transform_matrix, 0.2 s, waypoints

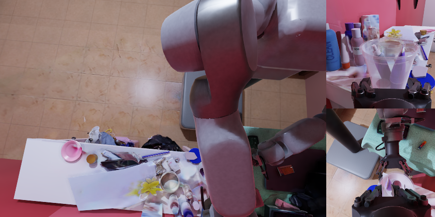R 480 -213 227, -16 21 -96, 90 43 -5, 23. L 508 -213 73, 41 -84 -35, -90 -44 0, 81. Camera 359 -438 879, -16 -1 -99, -9 100 0
right matrix: -0.400 0.903 -0.157 0.480 0.879 0.427 0.211 -0.213 0.257 -0.053 -0.965 0.227; gripper: 0.023
left matrix: 0.153 -0.898 0.413 0.508 -0.310 -0.440 -0.843 -0.213 0.939 0.001 -0.345 0.073; gripper: 0.081

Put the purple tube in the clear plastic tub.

right matrix: -0.300 0.949 -0.098 0.480 0.926 0.314 0.209 -0.212 0.230 -0.028 -0.973 0.203; gripper: 0.024
left matrix: 0.153 -0.898 0.413 0.508 -0.309 -0.440 -0.843 -0.213 0.939 0.001 -0.344 0.073; gripper: 0.068
